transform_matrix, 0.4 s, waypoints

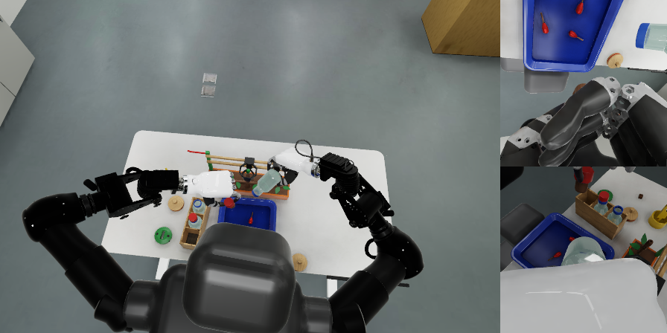R 404 -93 290, -36 56 -74, 81 58 5, 49, tips -37 123 192, -35 193 197, -41 131 146, -61 134 136, -82 139 129. L 307 42 281, -38 -40 -84, 29 -91 30, 29, tips 52 110 186, 56 176 197, 56 125 144, 76 130 135, 97 134 126. Camera -5 -34 1180, 44 2 -90, 8 -100 2
right matrix: -0.462 0.810 -0.361 0.404 0.584 0.584 0.563 -0.093 0.667 0.049 -0.743 0.290; gripper: 0.049; thumb: -0.037 0.123 0.192; index: -0.035 0.193 0.197; middle: -0.041 0.131 0.146; ring: -0.061 0.134 0.136; little: -0.082 0.139 0.129
left matrix: 0.878 0.295 -0.377 0.307 0.133 -0.907 -0.399 0.042 -0.459 0.300 -0.836 0.281; gripper: 0.029; thumb: 0.052 0.110 0.186; index: 0.056 0.176 0.197; middle: 0.056 0.125 0.144; ring: 0.076 0.130 0.135; little: 0.097 0.134 0.126

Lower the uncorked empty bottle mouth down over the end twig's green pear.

right matrix: -0.658 0.745 -0.113 0.448 0.727 0.667 0.160 -0.107 0.194 0.024 -0.981 0.299; gripper: 0.000; index: -0.035 0.192 0.197
left matrix: 0.781 0.362 -0.509 0.258 0.335 -0.930 -0.148 0.022 -0.527 -0.055 -0.848 0.188; gripper: 0.000; index: 0.056 0.175 0.197
